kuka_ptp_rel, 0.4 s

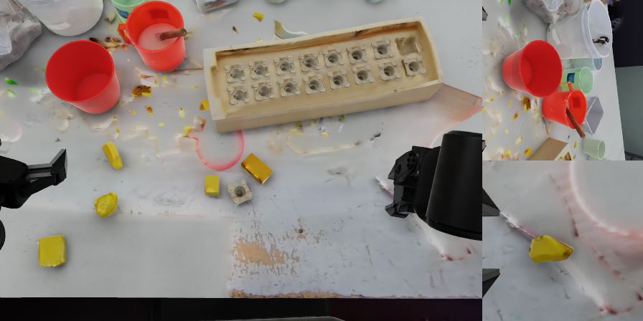R joints -96 -64 123 -130 133 -64 -20, 304 -293 72, 1 0 -100, -99 17 -1, 54. L joints 25 19 30 -152 15 69 -29, 363 334 207, 80 -19 -57, -25 -97 -4, 107. Camera 155 -5 857, 26 1 -97, 0 -100 -1

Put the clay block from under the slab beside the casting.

R: PTP_REL {A1 -5.78, A2 -5.77, A3 9.06, A4 -1.79, A5 13.12, A6 5.68, A7 -8.47}
R: GRIP(55.2)
